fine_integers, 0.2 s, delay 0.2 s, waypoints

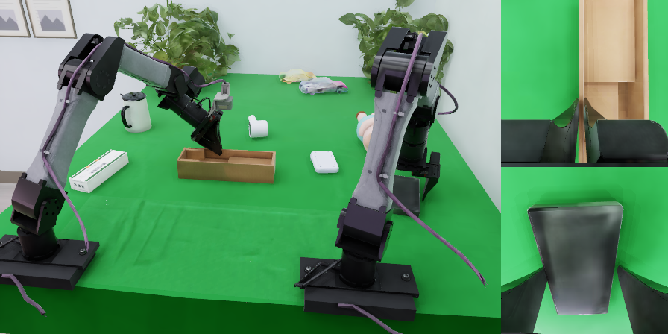R 329 -461 16, 24 -8 -97, -23 -97 2, 87. L 429 26 57, 0 -77 -64, -100 -1 0, 6. Camera -600 -190 584, 87 11 -49, 12 -99 -1
32918,-46108,1649,30428,-3554,3834,8700,42899,2611,5692,17039,-16955,7997,563

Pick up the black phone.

33395,-45861,1447,30623,-3375,4056,8700,42756,2824,4837,17255,-17106,7767,0
